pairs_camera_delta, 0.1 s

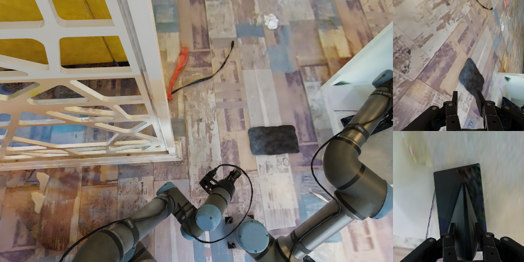R 866 -61 1138, -4 35 94, 26 91 -33, 37. L 162 173 1026, 41 -38 83, 49 -68 -55, 34. Camera 1144, 4 -32 -95

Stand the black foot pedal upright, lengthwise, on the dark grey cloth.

R: position x=-10 y=+0 z=-3 rotation rx=+0.1 ry=+0.2 rz=+0.3 grip=-37 | L: position x=+0 y=+0 z=+0 grip=+1
